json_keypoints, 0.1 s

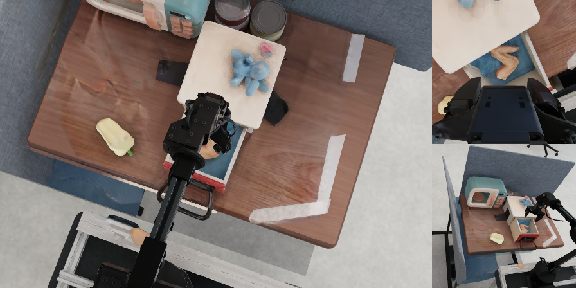R 268 8 146, -1 0 -100, -48 -88 0, 55. Camera 108 -65 1161, 14 5 -99, 35 -94 0
{"arm": {"points": [269.1, 7.6, 266.2, 286.5, 40.7, 146.1, 250.2, -25.0, 146.2]}}

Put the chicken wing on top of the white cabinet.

{"arm": {"points": [268.2, 8.1, 255.0, 286.9, 41.6, 135.1, 247.5, -23.3, 134.9]}}
